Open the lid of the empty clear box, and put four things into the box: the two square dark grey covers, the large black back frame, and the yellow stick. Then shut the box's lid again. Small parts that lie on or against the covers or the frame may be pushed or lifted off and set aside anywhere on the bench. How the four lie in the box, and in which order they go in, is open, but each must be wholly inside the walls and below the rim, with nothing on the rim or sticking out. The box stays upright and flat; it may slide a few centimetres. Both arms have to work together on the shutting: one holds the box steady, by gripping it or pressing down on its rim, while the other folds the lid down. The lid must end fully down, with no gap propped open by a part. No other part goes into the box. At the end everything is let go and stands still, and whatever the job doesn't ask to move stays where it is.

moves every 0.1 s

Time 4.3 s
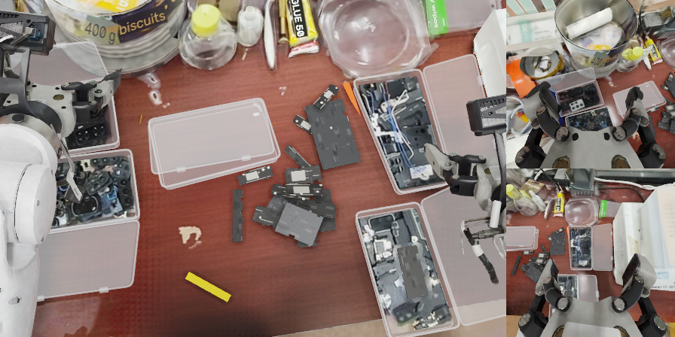C574 R563713321484557581598498520121e585707199 L439708341506558581600502491120e425699216

L508504496498505506494
L516508493495510511494
L520509491494513513489
L520508492495513513492
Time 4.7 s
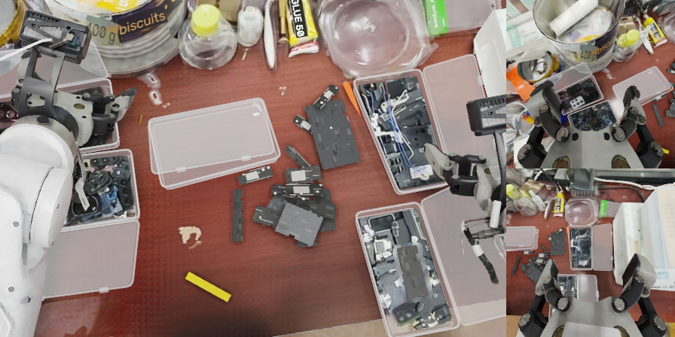C574 R563713321484557581598498520121e585707199 L445712338508564576596515476111e423697218

L519508492495512514489
L520508492494512514492
L520508492494513513489
L519508492494513513492
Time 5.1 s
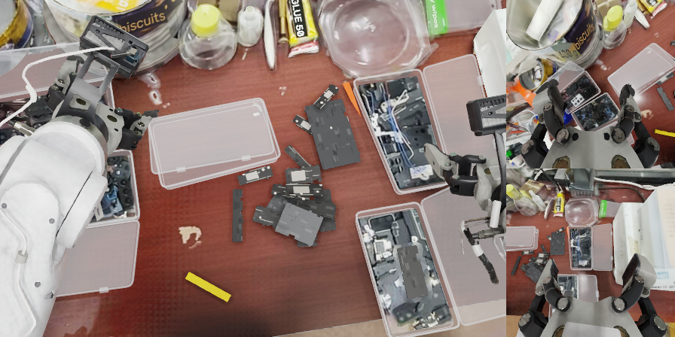C574 R563713321484557581598498520121e585707199 L453715334509572568586530458098e421695222

L518509492494512514489
L519509492495512514493
L520509492495513513489
L520509492494513513492e497491517
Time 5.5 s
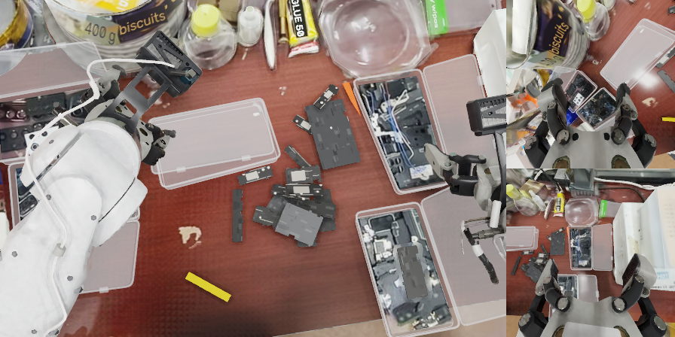C574 R563713321484557581598498520121e585707199 L461719331506579561570540441086e421693227

L519509492494512513489e498490519
L518508492495513514492
L520509492494513514489
L521509492494513513492
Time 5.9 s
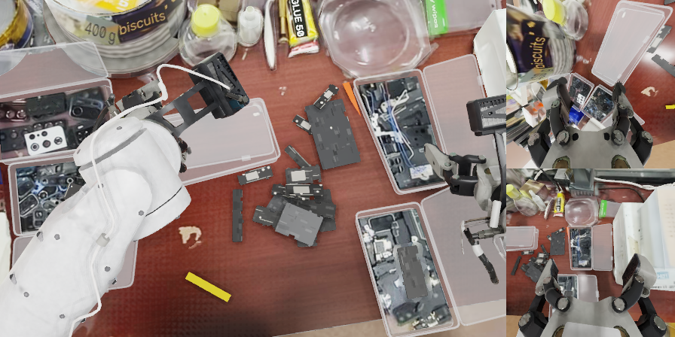C574 R563713321484557581598498520121e585707199 L468723327500585553549546426073e422689234

L520509492494513513489e506490519
L518509492494512513493e495478527
L515509495495512514489
L509509498496513515492
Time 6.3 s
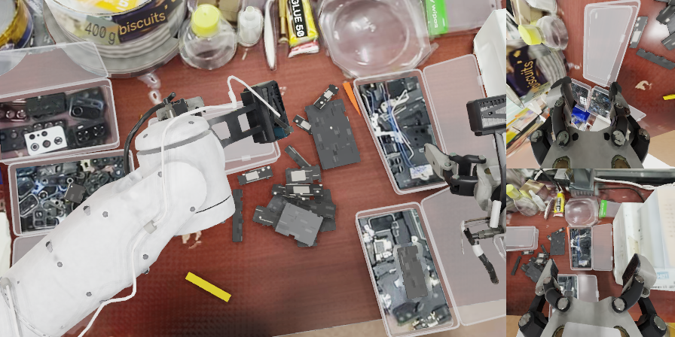C574 R563713321484557581598498520121e585707199 L476728324493589545526545415061e422682244

L505513500498508509495
L502516502499502503500e498488510
L502517501e498491507
L500512502
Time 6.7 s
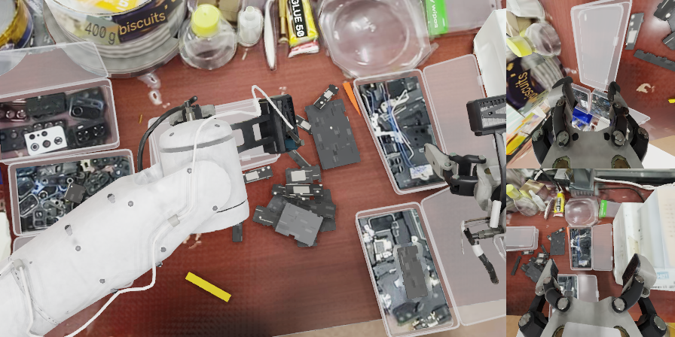C574 R563713321484557581598498520121e585707199 L477733324491589544520545413058e421677249

L500510501
L501509500
L501509500e498494505
L502509500e498492506
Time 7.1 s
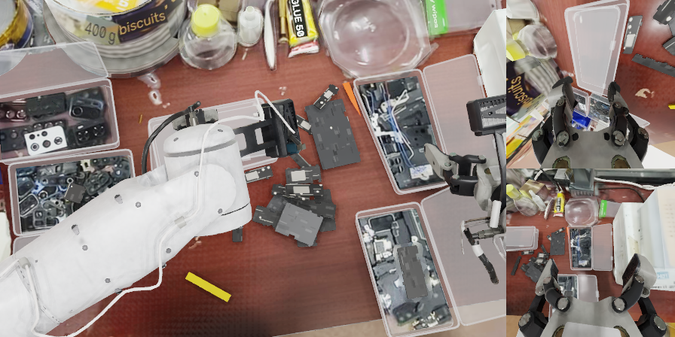C574 R563713321484557581598498520121e585707199 L478737324491589544520545413058e421677249

L499507502
L500507500
L500504500
Le499497502
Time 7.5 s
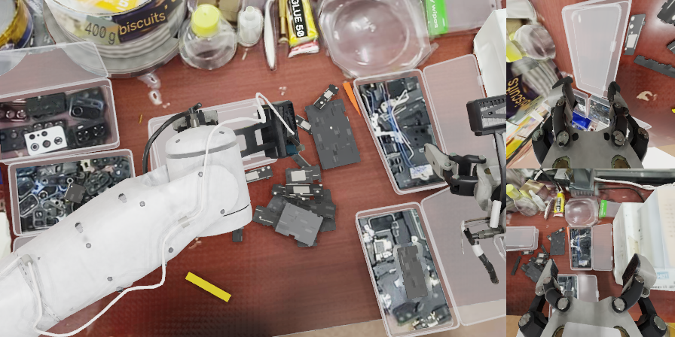C574 R563713321484557581598498520121e585707199 L478739324490589544520545413058e421676250

hold
hold
hold
hold
L499503501
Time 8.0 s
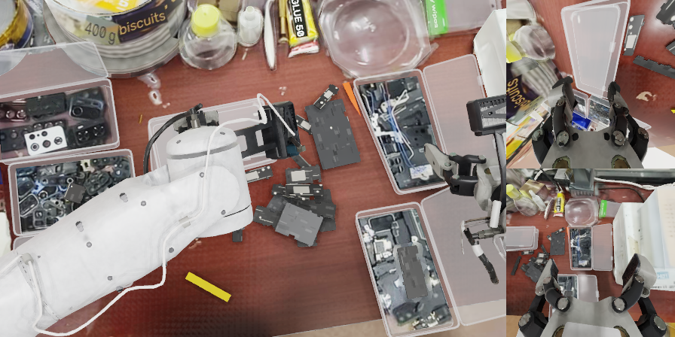C574 R563713321484557581598498520121e585707199 L478739324491589544520545413058e421675250

L499506501501500501500
L499506501
L501507500
L500507501e499494504
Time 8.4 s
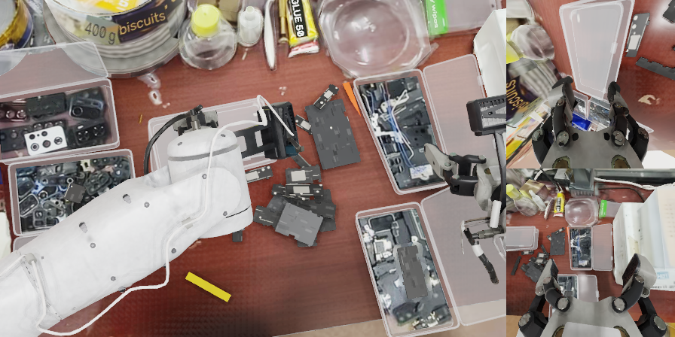C574 R563713321484557581598498520121e585707199 L478742325490589545520546413058e421675250

L500507500e499493505
L498505502
L498506502
L499505502
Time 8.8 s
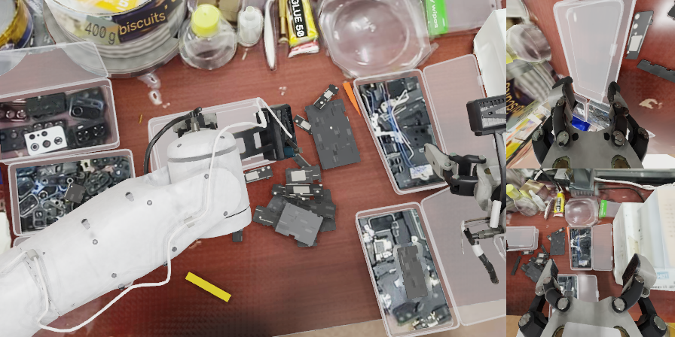C574 R563713321484557581598498520121e585707199 L477744325490589545520546413058e421674252

L500505502
L501507502
L500506501e501495504
L500506500e501495504
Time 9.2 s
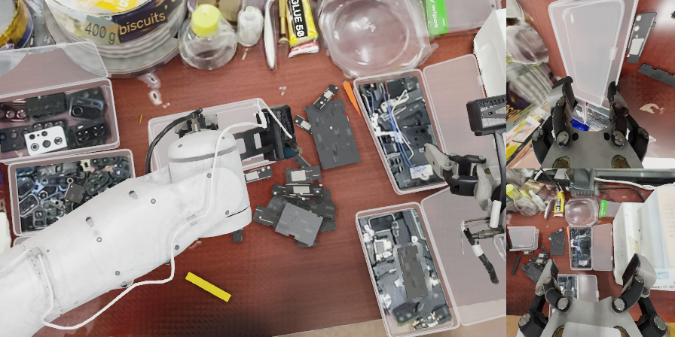C574 R563713321484557581598498520121e585707199 L477746326490589544520546413058e422673252

L499505503
L499504502
L500504502
L501506502
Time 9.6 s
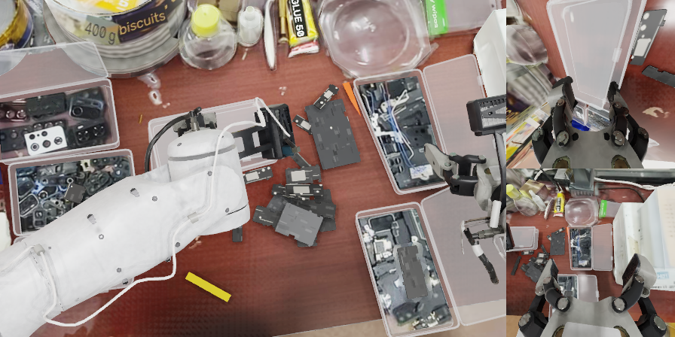C574 R563713321484557581598498520121e585707199 L477748327490589545520546413058e422673253

L500505501
L500500500
L500500500
hold
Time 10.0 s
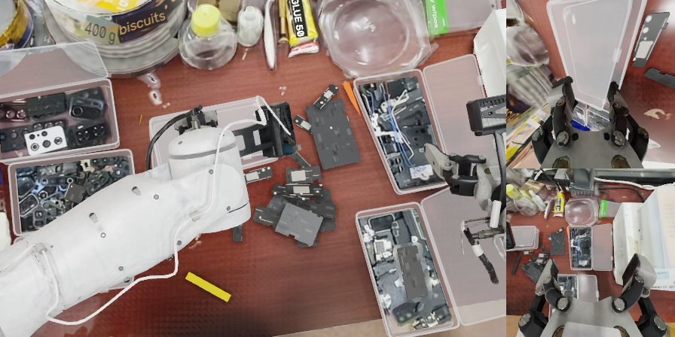C574 R563713321484557581598498520121e585707199 L477748328490589545520546413058e423673253

hold
hold
hold
L500498499507500501500
L500496499513500503500
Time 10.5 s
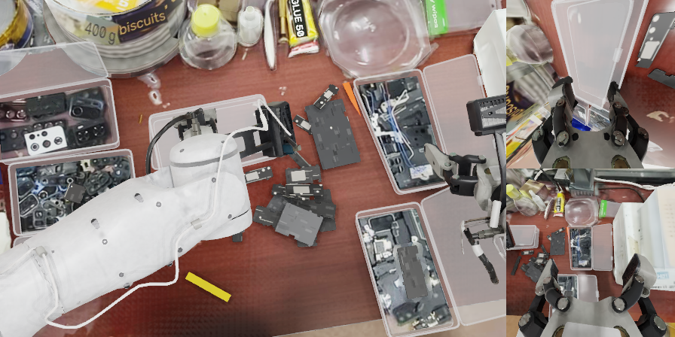C574 R563713321484557581598498520121e585707199 L477747329488585551519553417058e422673252

L501497496514501503500
L502497496514501503500
L501497495514500503500
L501497494514500503500
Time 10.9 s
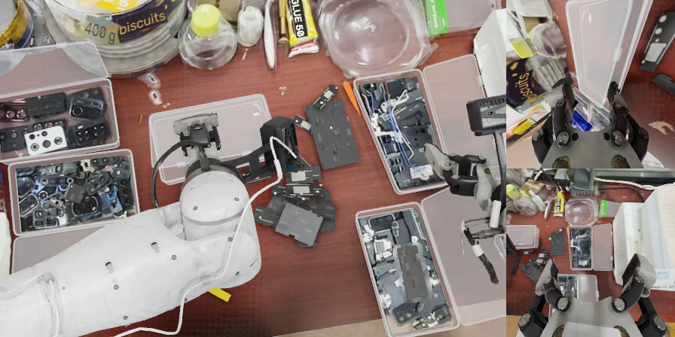C574 R563713321484557581598498520121e585707199 L477744329484571568516570431058e421676249

L502497494514501503500
L502498494514501503500
L502498494514500503500
L502498493514500503500
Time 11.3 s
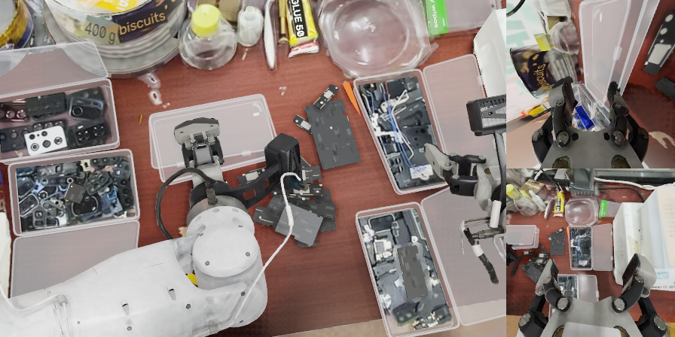C574 R563713321484557581598498520121e585707199 L477742328481553582512585448058e422679247

L502498493514501503500
L501498493514501503500
L501500495508500502460
L501501497501500501460e502508493
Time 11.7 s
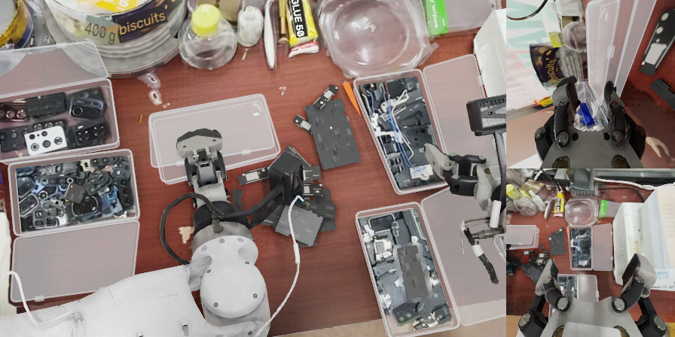C574 R563713321484557581598498520121e585707199 L477741326480540589509592461037e423681246

L501497500500500500460e499506493
L501497500500500499473
L501496500500500500486
L501495500
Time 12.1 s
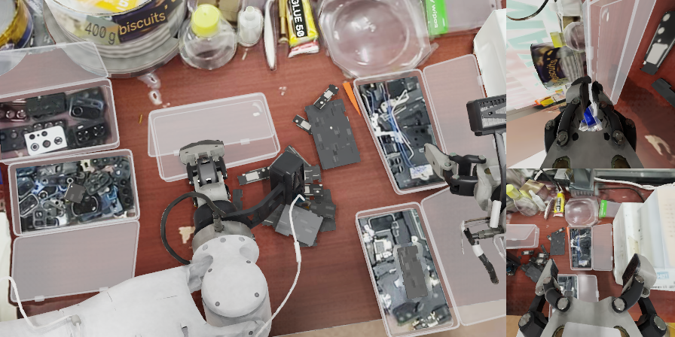C574 R563713321484557581598498520121e585707199 L477740326479540589508592461001e423683244

L500496500
L500497501e498503495
L500494500493500498499e493500497
L501491499485500496499
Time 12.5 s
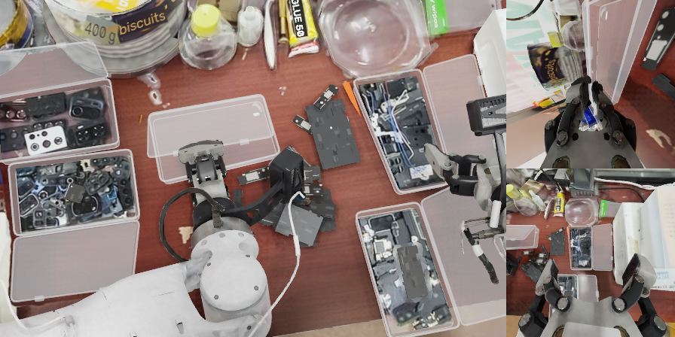C574 R563713321484557581598498520121e585707199 L477739325480547586510588453002e422682244

L501485502484500495499
L501484503484500495499
L501485504483500495499
L500485505484500496499
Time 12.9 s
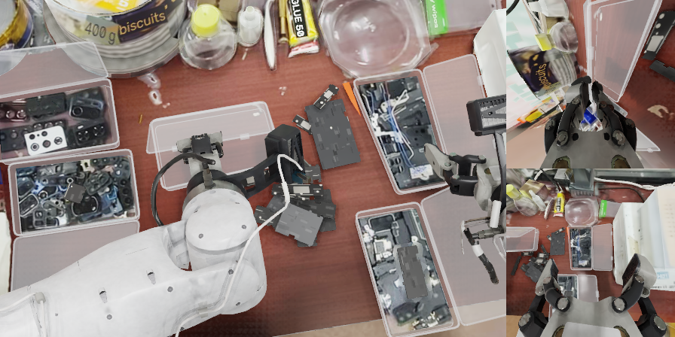C574 R563713321484557581598498520121e585707199 L477735325484570570515572432002e419677247

L499485510484500496514
L498484514484500496506
L496483520491499497508
L495484523497499498500
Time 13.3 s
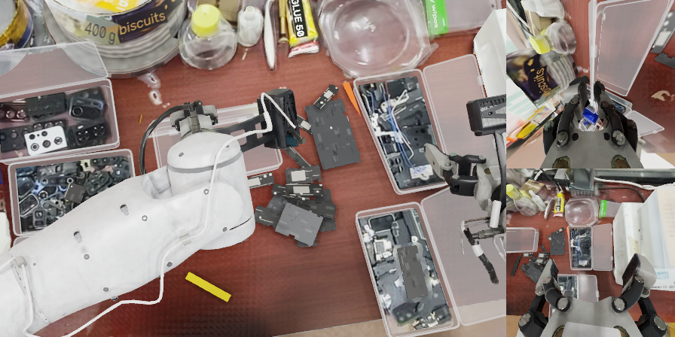C574 R563713321484557581598498520121e585707199 L476730330487582556518557420009e419673251

L496489522498500499511
L496490524498500499509
L496492524498499499512
L495494524498499499508e507484513
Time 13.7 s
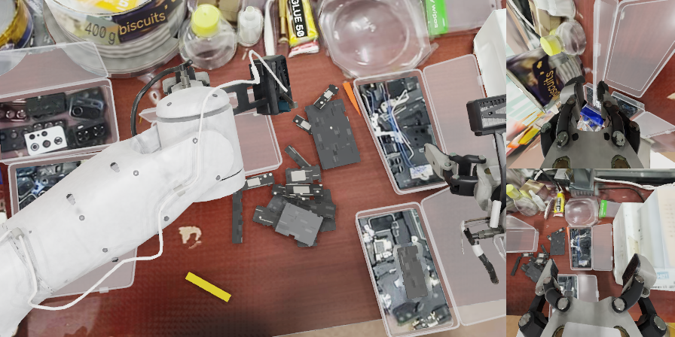C574 R563713321484557581598498520121e585707199 L475728337488584553518554418021e422670255

L496497521497500499505e507484513
L495497520
L498498515498500500500
L499499508
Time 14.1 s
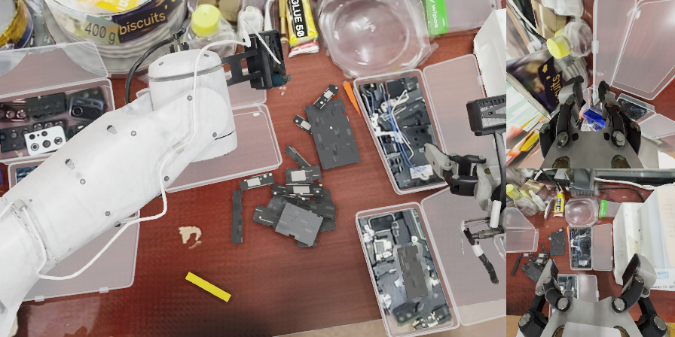C574 R563713321484557581598498520121e585707199 L473727345488586549519550416025e425665259

L499499508
L500501508499500499500
L500501508
L500500508e504492505
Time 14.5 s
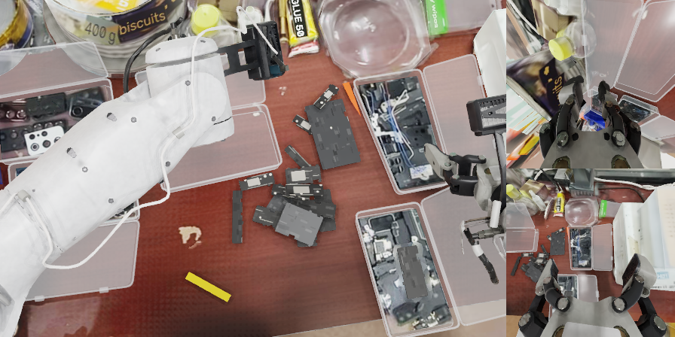C574 R563713321484557581598498520121e585707199 L472728347489587548519549415025e426664260

L499500508499500499500e504491506
L498500508
L499500505
L501499502
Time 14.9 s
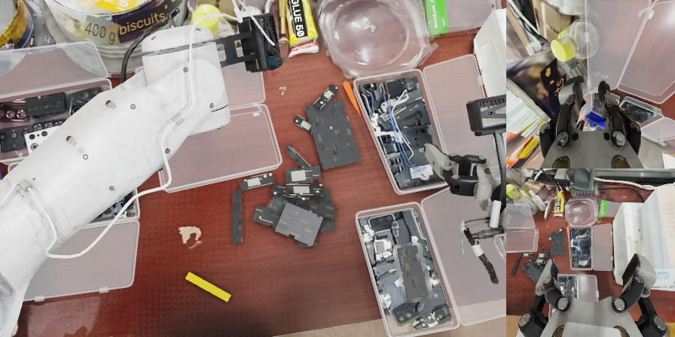C574 R563713321484557581598498520121e585707199 L472728349489588547520548414025e427662261

L501499501
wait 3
L510501489498494497505
L519504477496488495506
L520505478497491495500
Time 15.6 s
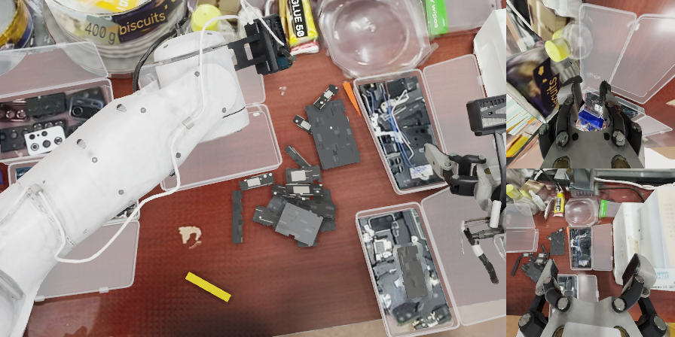C574 R563713321484557581598498520121e585707199 L476729345489589543530545416030e429664261

L519505477497491495506
L519506473496488494506
L519505478497491494500
L518505478497490495506e503499501
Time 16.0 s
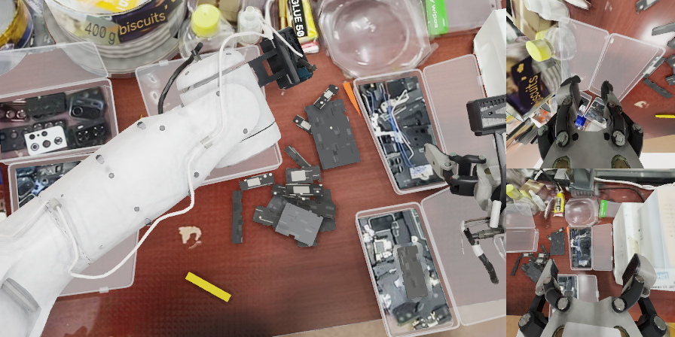C574 R563713321484557581598498520121e585707199 L483731336489592538546538420036e431667260

L520505474496487494505e504497502
L517503480498492496500
L517504479498491496507
L520506473496488494506
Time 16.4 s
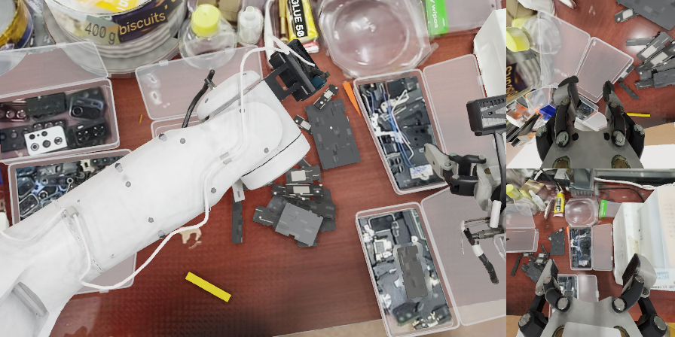C574 R563713321484557581598498520121e585707199 L490733327490594533561532428043e433667260

L519504478497491495500e503496503
L517505478497490495506e502493504
L517503477497488495506
L516503479497492495500
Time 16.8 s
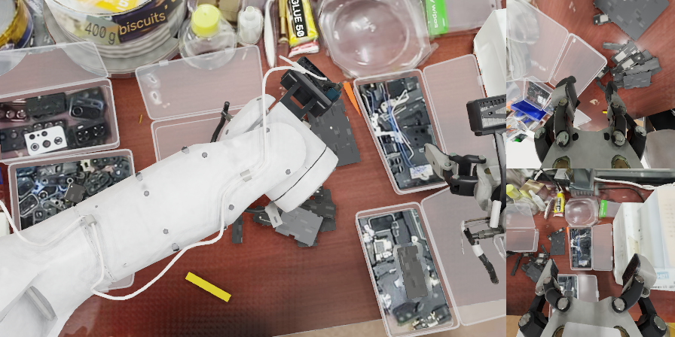C574 R563713321484557581598498520121e585707199 L498734318493596528574524437049e435667260

L518505477497491495506
L520506473496487494506e505497502
L518505477496491495500e503492505
L513503483498492497507
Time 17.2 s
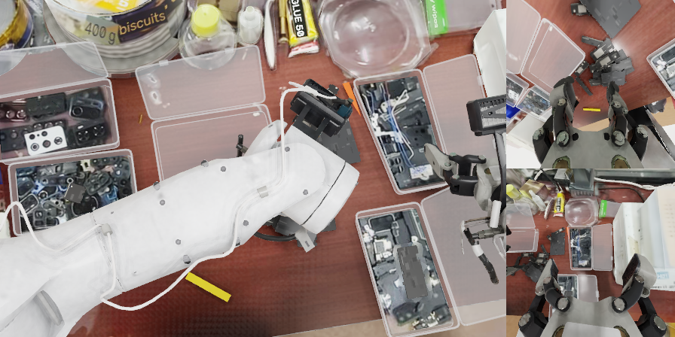C574 R563713321484557581598498520121e585707199 L505736309496597522584515448056e437667261

L515503482498490496506
L517505479497491495500
L509503487498495497500e500494503
L505506492499497498500e500492505
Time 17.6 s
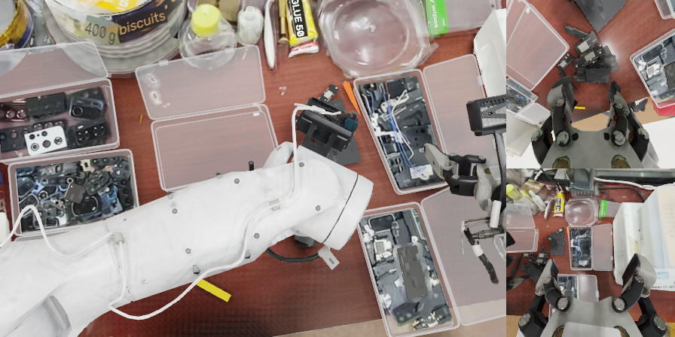C574 R563713321484557581598498520121e585707199 L510738302500598519590509457060e438668260

L502508498
L502510495499498500500
L503509494
L503508495499498499500
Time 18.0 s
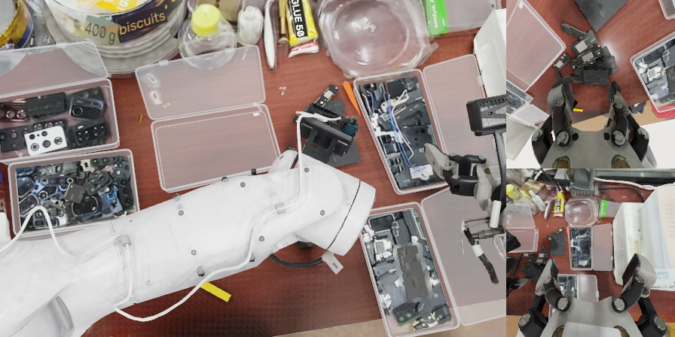C574 R563713321484557581598498520121e585707199 L511741301499598519591509459060e439668261

L503508496e500497502
L502507496e501496503
L501505498500499500500
L501504498
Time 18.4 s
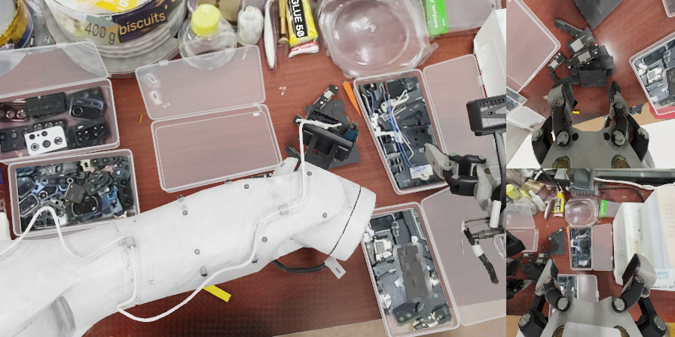C574 R563713321484557581598498520121e585707199 L512744300500598519591507460060e439668261

L501503498
hold
hold
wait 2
L501503499
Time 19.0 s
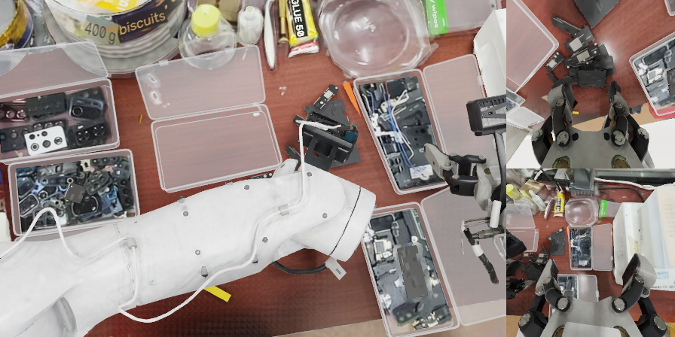C574 R563713321484557581598498520121e585707199 L512744300500598518592507460060e440668260

L500506499
L500506498
L500506499500499500500
L500507499
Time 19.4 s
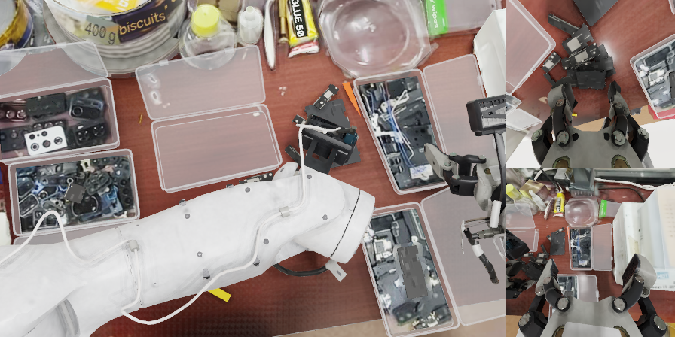C574 R563713321484557581598498520121e585707199 L512747300501598518592507461060e440669260

L499506499
L499506500
L500507500
L500506500
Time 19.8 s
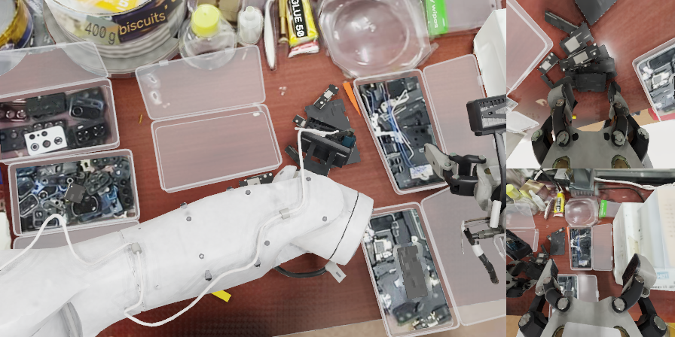C574 R563713321484557581598498520121e585707199 L512749299500598518592507462060e441670259

L499506500e500498501
L499507500e500499501
L499506501
L500505501
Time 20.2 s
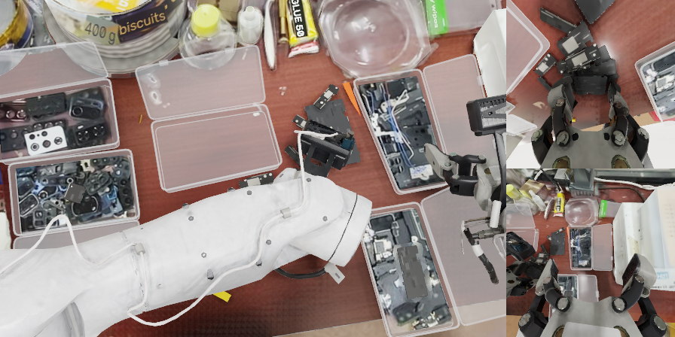C574 R563713321484557581598498520121e585707199 L512751299500598518592507462060e441671259

L500506500
L499506499
L499506499
L500500500
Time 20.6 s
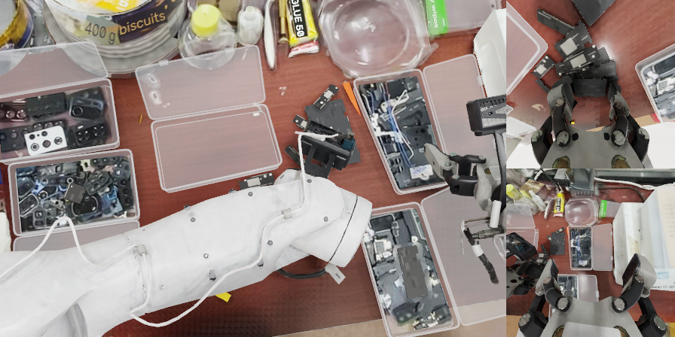C574 R563713321484557581598498520121e585707199 L513752300501598519592507462061e442671259

L500500500
hold
hold
L499500499500500500479
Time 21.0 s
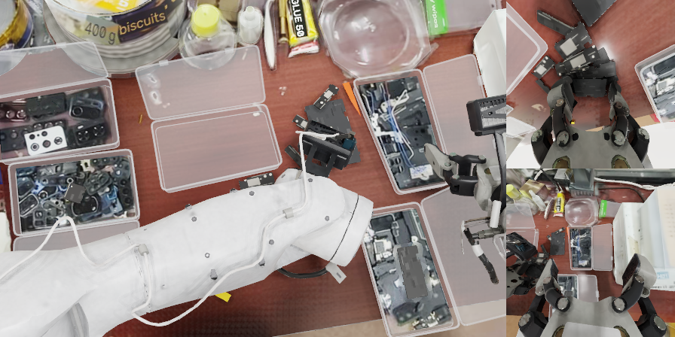C574 R563713321484557581598498520121e585707199 L513752300501598519592507462058e442671259

L499499499500500500479
L499500499500500500485
L499500499500500500487
L499495500500500500487
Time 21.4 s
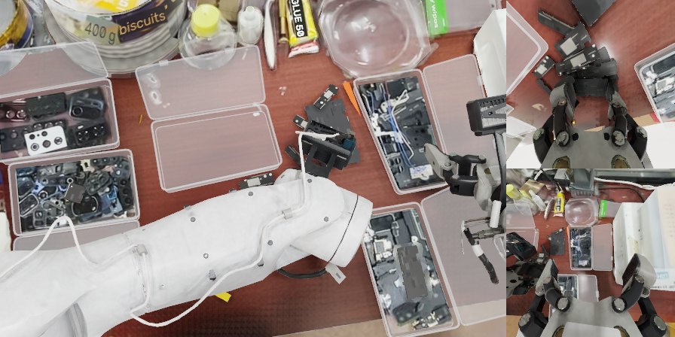C574 R563713321484557581598498520121e585707199 L513752300501598519592507462053e441670259

L499490500500500500487
L496476502
L493465504
L496474506
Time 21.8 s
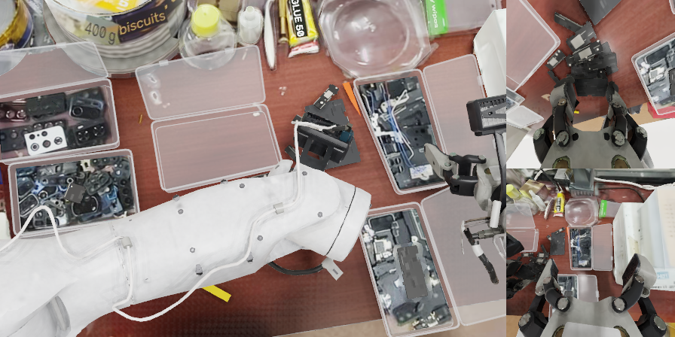C574 R563713321484557581598498520121e585707199 L511743300501598518592507462053e438667261

L499490504
hold
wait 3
L490499507499508500490
L479498514498515501490
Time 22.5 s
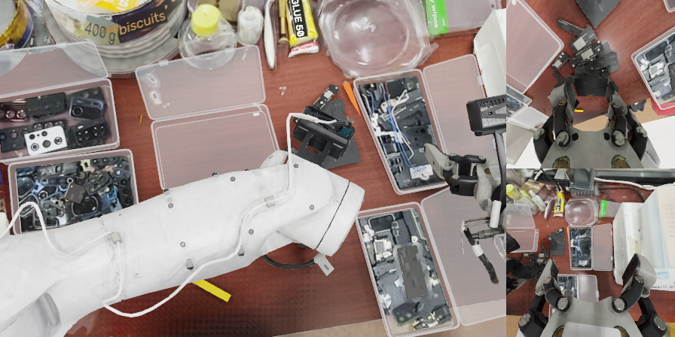C574 R563713321484557581598498520121e585707199 L509742302502598517588506454053e436665262

L471497520498516501490
L472497519498517501490
L472497519499517501490e483482504
L473497519499517501490e485481504
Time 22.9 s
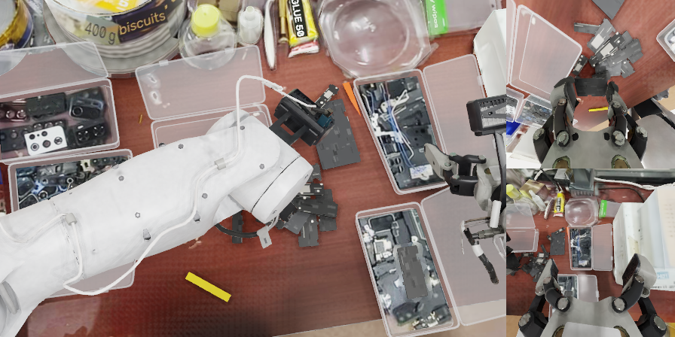C574 R563713321484557581598498520121e585707199 L498741308506599513573504432053e428660262

L471497521499517502490
L471498520499517501490
L472498520498517501490
L471498520498517501490
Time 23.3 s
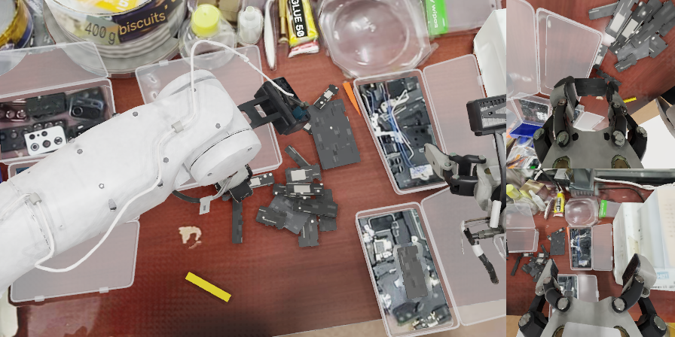C574 R563713321484557581598498520121e585707199 L487740315507599508552503415053e424655263

L472497520499517501490
L471498519499517501490
L474500518498517501490
L475501518498517502490
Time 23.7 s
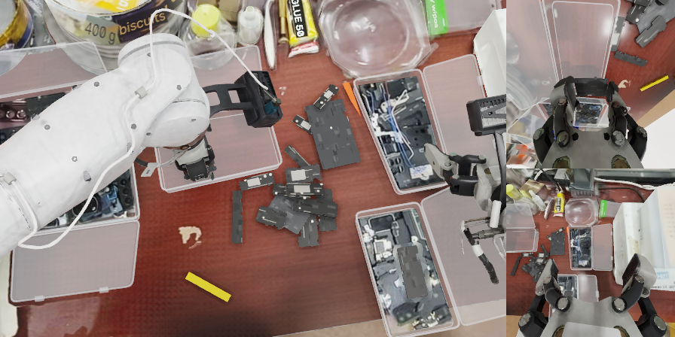C574 R563713321484557581598498520121e585707199 L476740321507600502528500404053e422652263

L480508515499512501490
L486513511500507501490
L490513506500504501490
L496513502
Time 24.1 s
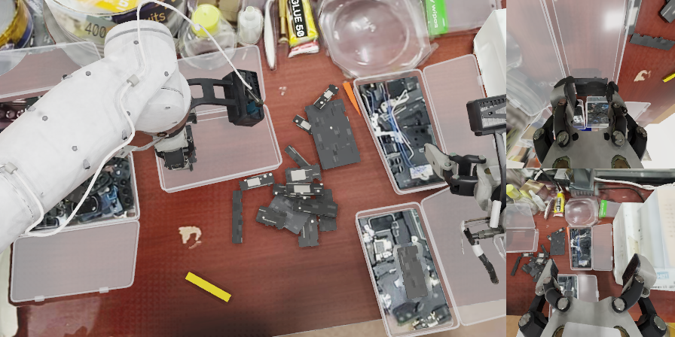C574 R563713321484557581598498520121e585707199 L471744325507600502518500402053e424653264

L499513501
L500512499
L500509499
L500509499
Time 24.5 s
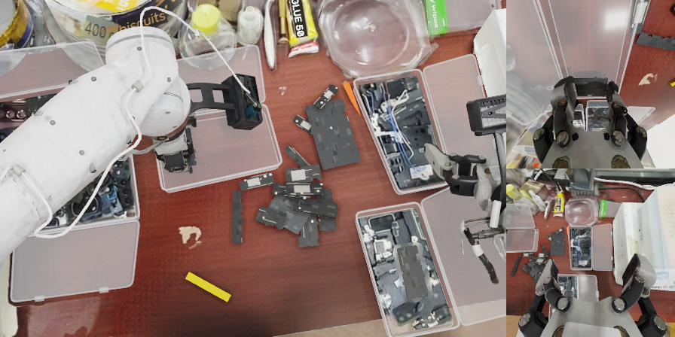C574 R563713321484557581598498520121e585707199 L470748325507600502518500402053e426655264

L501509500
L500509500
L500507500
L500504499500500500514
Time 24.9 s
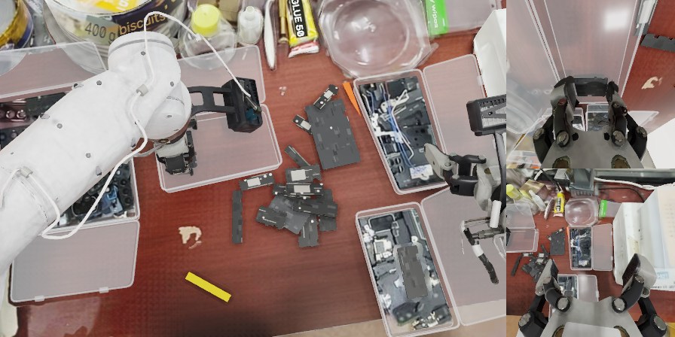C574 R563713321484557581598498520121e585707199 L470751325507600501518500402054e427656264

L500502499500500500509
L500501500500500500506
hold
hold
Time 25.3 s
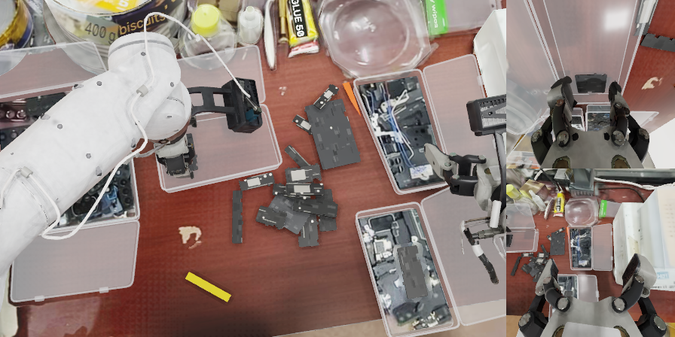C574 R563713321484557581598498520121e585707199 L470751325507600501518500402062e427656263

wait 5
L504481497
L507462495500498500500
L516467494501491499505
L521484490501485498505
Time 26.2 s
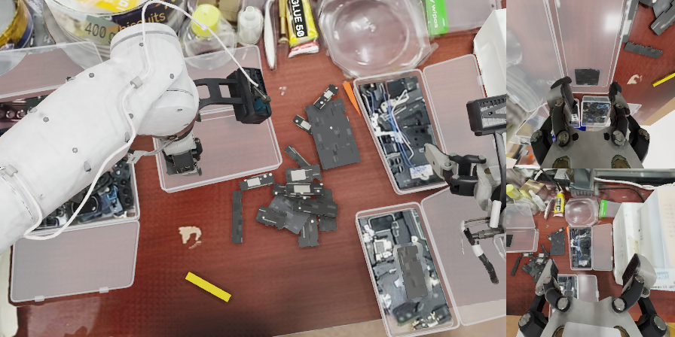C574 R563713321484557581598498520121e585707199 L475741323507600502528500404064e424653264

L526496482500483498509
L527498481499482499506
L530499480499483499509
L531499480500483498506
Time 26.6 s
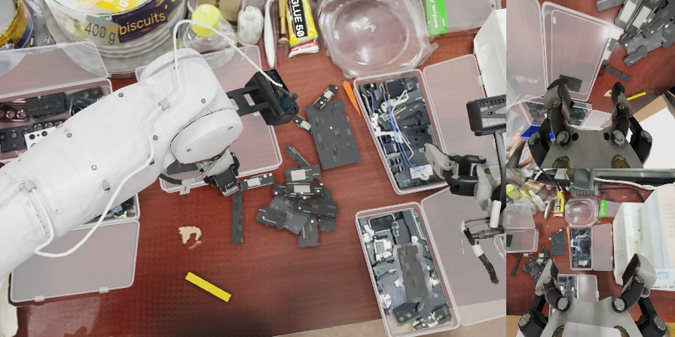C574 R563713321484557581598498520121e585707199 L485741316507600505552500415074e425655263

L530499479499483498509
L529499479499483499506
L529499480500483499508
L529500479499484498506
